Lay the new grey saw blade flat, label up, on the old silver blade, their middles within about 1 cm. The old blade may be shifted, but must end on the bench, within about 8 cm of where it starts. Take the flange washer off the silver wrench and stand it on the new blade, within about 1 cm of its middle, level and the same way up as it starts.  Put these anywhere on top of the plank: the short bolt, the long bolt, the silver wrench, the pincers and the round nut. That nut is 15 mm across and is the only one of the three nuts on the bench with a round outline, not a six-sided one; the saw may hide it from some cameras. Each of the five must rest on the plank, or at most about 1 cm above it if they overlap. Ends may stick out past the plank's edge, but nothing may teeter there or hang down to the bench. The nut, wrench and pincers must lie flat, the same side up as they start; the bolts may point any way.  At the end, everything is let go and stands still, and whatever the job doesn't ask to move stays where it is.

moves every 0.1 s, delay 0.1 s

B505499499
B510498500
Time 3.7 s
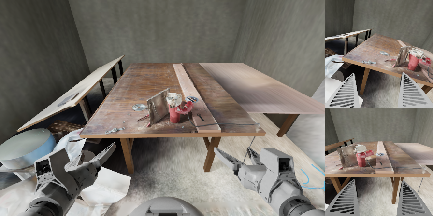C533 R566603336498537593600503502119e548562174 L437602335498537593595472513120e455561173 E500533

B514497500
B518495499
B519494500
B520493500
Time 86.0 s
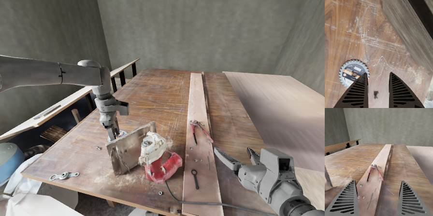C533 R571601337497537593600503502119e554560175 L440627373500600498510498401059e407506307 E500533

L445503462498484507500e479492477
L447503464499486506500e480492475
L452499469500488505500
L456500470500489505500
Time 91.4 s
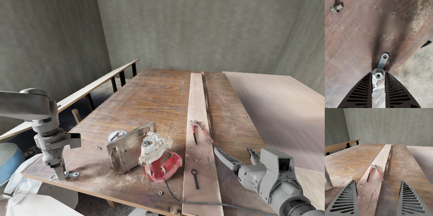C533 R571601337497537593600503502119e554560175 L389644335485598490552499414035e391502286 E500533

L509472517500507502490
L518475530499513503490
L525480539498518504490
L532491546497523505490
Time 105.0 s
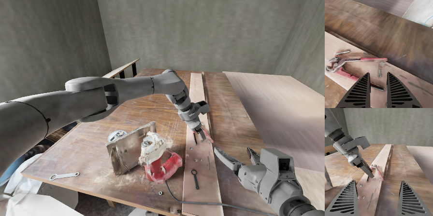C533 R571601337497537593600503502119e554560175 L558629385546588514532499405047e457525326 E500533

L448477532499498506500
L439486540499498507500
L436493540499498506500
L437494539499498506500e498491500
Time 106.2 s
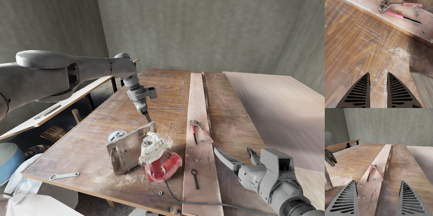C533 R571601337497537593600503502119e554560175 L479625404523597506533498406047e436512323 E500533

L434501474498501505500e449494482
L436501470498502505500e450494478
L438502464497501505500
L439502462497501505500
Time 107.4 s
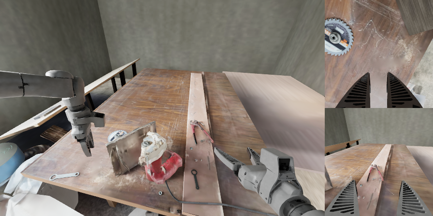C533 R571601337497537593600503502119e554560175 L412631356491599495521497402047e395505293 E500533

L466500470500503511500e492492483
L470500472500503511500e496490488
L474494487502503510500
L478495488502503508500
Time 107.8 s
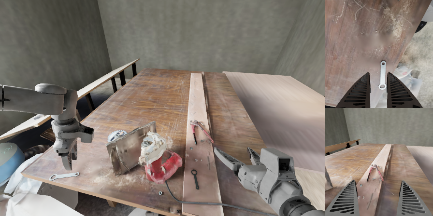C533 R571601337497537593600503502119e554560175 L398634342475597494516498401047e391504287 E500533

L482498486501502507500
L487498489501501506500e503490501
L492498495500500503500e505489505
L497492508
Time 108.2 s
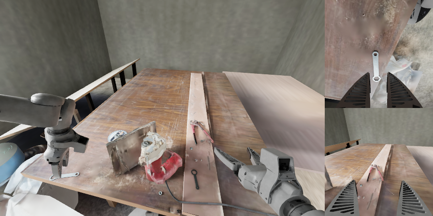C533 R571601337497537593600503502119e554560175 L392634335466594494513499401047e390503285 E500533

L499496506
L499498503
L499498502
L499498502
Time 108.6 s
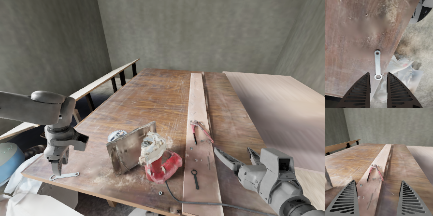C533 R571601337497537593600503502119e554560175 L391634336466594495513499401047e391502285 E500533

L499499502
L499499502
L499498502
L499498501
L499499501
L499499501
hold
hold
L499499501
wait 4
L497505501
L495511501
L495516499
L496517497e505501509
L497512497e505497508
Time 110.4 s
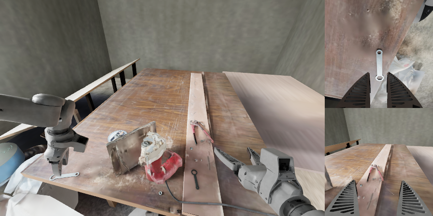C533 R571601337497537593600503502119e554560175 L390638337466594495514500401047e391503286 E500533

L496507501
L497508502
L498510498
L499506499
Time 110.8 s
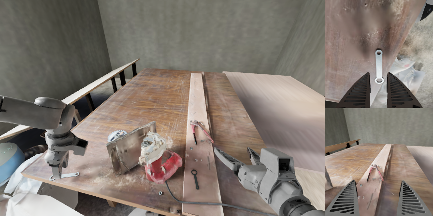C533 R571601337497537593600503502119e554560175 L388641337465594495513500401047e392503288 E500533

L499505499
L499506500
L499507499
L498506499
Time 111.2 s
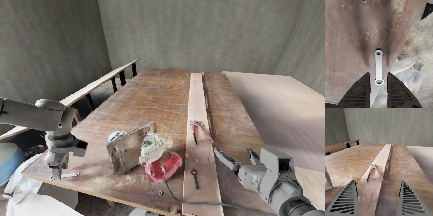C533 R571601337497537593600503502119e554560175 L387644337465594495513500401047e392504289 E500533

L498506499
L499504499
L500502499
hold
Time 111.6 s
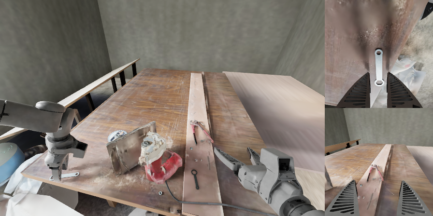C533 R571601337497537593600503502119e554560175 L387645337465594495513500401047e392505289 E500533

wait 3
L501503499
L501504499
L500503500
L500502500
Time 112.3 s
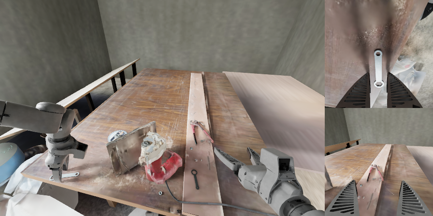C533 R571601337497537593600503502119e554560175 L387646336466594495513500401047e392506289 E500533

L500502500
L500502500
L500502500500500500495
L500502500500500501495
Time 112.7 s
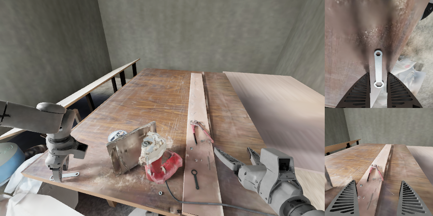C533 R571601337497537593600503502119e554560175 L387646337466594495513500401046e392506289 E500533

L500501499500500500495
L500501498500500500495
L500501498500500500495
L500501498500500500495
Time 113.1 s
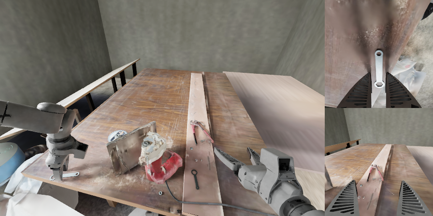C533 R571601337497537593600503502119e554560175 L387646337466594495514500401037e392506289 E500533

L500500499500500500495
L500499499500500500495
L500499499500501500495e503498504
L500499500500501500495e503498504
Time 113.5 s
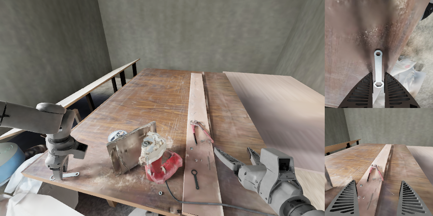C533 R571601337497537593600503502119e554560175 L387646336466594495514500401031e392506289 E500533

L501498501500500500495
L501499501500500500495
L501499501500500500495
L501499501500500501495
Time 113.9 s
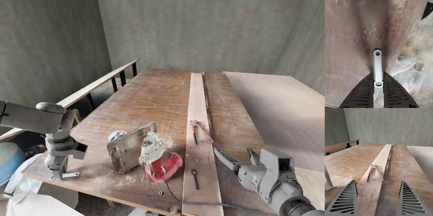C533 R571601337497537593600503502119e554560175 L387646336466594495513500401026e393505290 E500533

L500499501500500501495
L500500500500500500507
hold
hold
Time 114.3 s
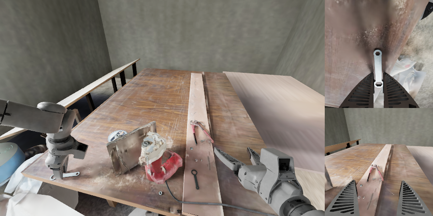C533 R571601337497537593600503502119e554560175 L387646336465594495513500401025e393505290 E500533

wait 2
L501494502500500500490
L502488503
L506479508500502499490
L509471513500503499490
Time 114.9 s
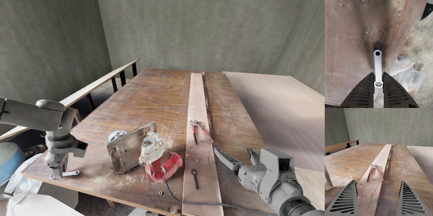C533 R571601337497537593600503502119e554560175 L388642337466594495513499401025e393502289 E500533

L518466525500507497490
L524465532499512495490
L532473544500518492490
L538482550500522489490
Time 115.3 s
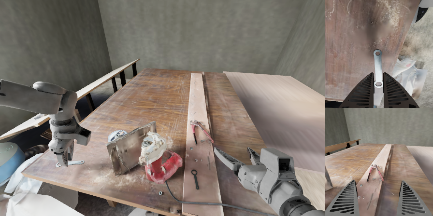C533 R571601337497537593600503502119e554560175 L396631346471596497500497400025e395496290 E500533

L542495547499525489490
L542504545499526489490e520498526
L544507543500524491490e523501529
L546504544502523494490
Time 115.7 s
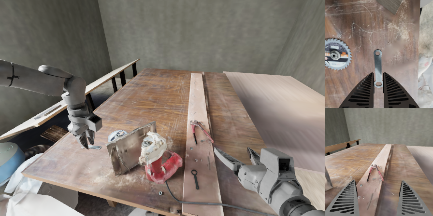C533 R571601337497537593600503502119e554560175 L415628370489599507461502408025e402494298 E500533

L548503539502520496490
L549501538502518497490
L551497538503516499490
L552496536503514501490
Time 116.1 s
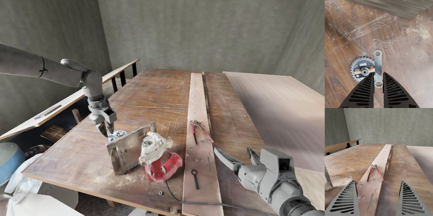C533 R571601337497537593600503502119e554560175 L433626385496599512441508420025e412495308 E500533

L554494535503512502490
L555492533503510502490e538509522
L557491529503511503490e539510520
L556494526502513503490
